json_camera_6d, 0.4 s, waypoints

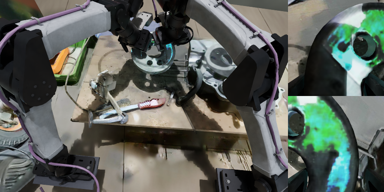R 92 -189 623, -3 22 98, 94 -33 10, 69. L -8 -201 647, 35 5 94, 86 38 -34, 61. Camera 618, -4 -47 -88
{"right": {"position": [0.092, -0.189, 0.623], "rotation": [-0.344, -0.918, 0.196, 0.938, -0.330, 0.102], "gripper": 0.069}, "left": {"position": [-0.008, -0.201, 0.647], "rotation": [0.376, -0.923, -0.086, 0.860, 0.381, -0.340], "gripper": 0.061}}

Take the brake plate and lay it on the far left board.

{"right": {"position": [0.113, -0.190, 0.584], "rotation": [-0.283, -0.934, 0.219, 0.958, -0.265, 0.108], "gripper": 0.069}, "left": {"position": [-0.003, -0.206, 0.643], "rotation": [0.332, -0.938, -0.098, 0.872, 0.345, -0.346], "gripper": 0.030}}
